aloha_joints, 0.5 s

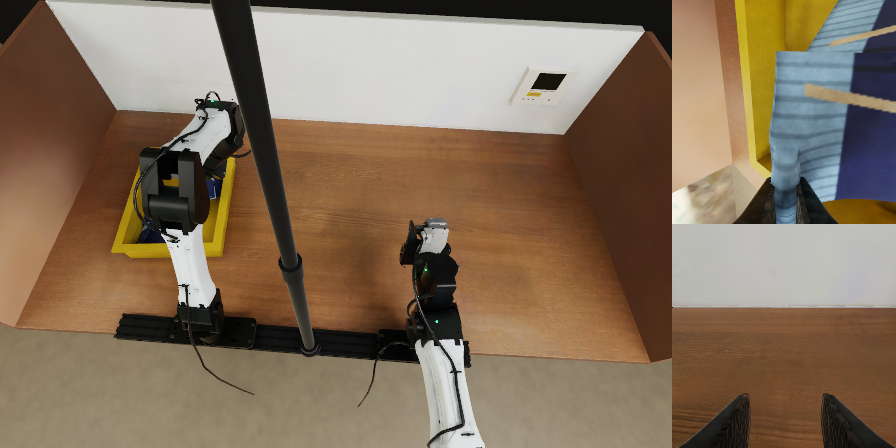R joints 5 2 1 -5 1 3, 244 -225 188, 99 8 -12, 7 -100 -3, 35. L joints -3 115 96 -81 -47 -13, 357 358 176, -9 73 -68, 8 -68 -73, 12. Camera -192 -47 912, 51 2 -86, 7 -100 2
[-0.049, 2.014, 1.680, -1.406, -0.817, -0.229, 0.12, 0.087, 0.030, 0.020, -0.092, 0.019, 0.047, 0.35]

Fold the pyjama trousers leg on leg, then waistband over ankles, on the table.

[-0.158, 1.703, 1.553, -1.204, -1.108, 0.363, 0.00, 0.087, 0.030, 0.020, -0.092, 0.019, 0.047, 0.35]
